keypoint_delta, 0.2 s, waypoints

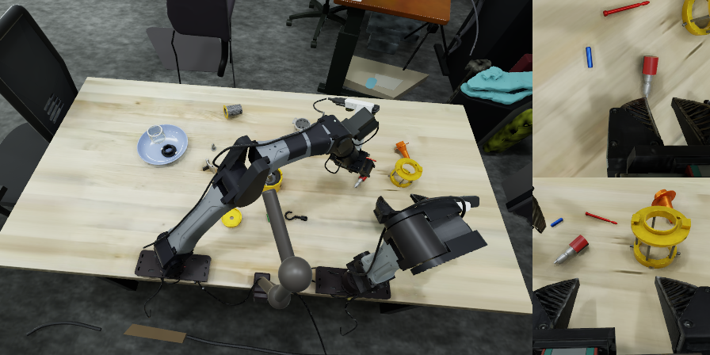R 418 786 389, -9 34 94, 100 1 9, 92. L 299 764 472, 51 85 11, 72 -35 -60, 31. Camera 846, 2 87 50, 100 -2 0

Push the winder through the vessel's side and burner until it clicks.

R500500500496500500505500500 L505519497491505497497501492
